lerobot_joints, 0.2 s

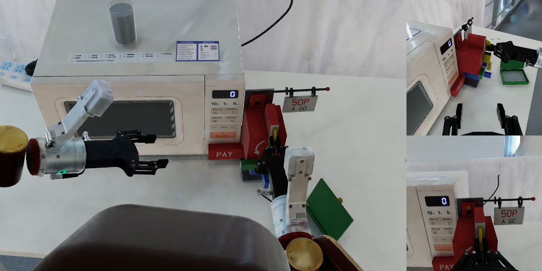R joints 10 27 -37 -104 27 2 -31, 564 -119 184, 99 14 0, 14 -99 -2, 4. L joints -61 69 69 -106 -65 17 -27, 487 111 227, 43 -80 -42, -88 -48 0, 56. Camera -46 -22 939, 63 5 -78, 8 -100 0
{"right_j1.pos": 10.0, "right_j2.pos": 26.9, "right_j3.pos": -37.4, "right_j4.pos": -103.8, "right_j5.pos": 26.5, "right_j6.pos": 1.7, "right_j7.pos": -31.2, "right_grip.pos": 5, "left_j1.pos": -60.6, "left_j2.pos": 68.5, "left_j3.pos": 68.7, "left_j4.pos": -106.0, "left_j5.pos": -65.3, "left_j6.pos": 16.7, "left_j7.pos": -27.0, "left_grip.pos": 79}

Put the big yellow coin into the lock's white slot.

{"right_j1.pos": 11.0, "right_j2.pos": 26.3, "right_j3.pos": -37.4, "right_j4.pos": -102.6, "right_j5.pos": 26.7, "right_j6.pos": 1.9, "right_j7.pos": -30.8, "right_grip.pos": 0, "left_j1.pos": -60.6, "left_j2.pos": 68.5, "left_j3.pos": 68.7, "left_j4.pos": -106.0, "left_j5.pos": -65.3, "left_j6.pos": 16.7, "left_j7.pos": -27.0, "left_grip.pos": 80}
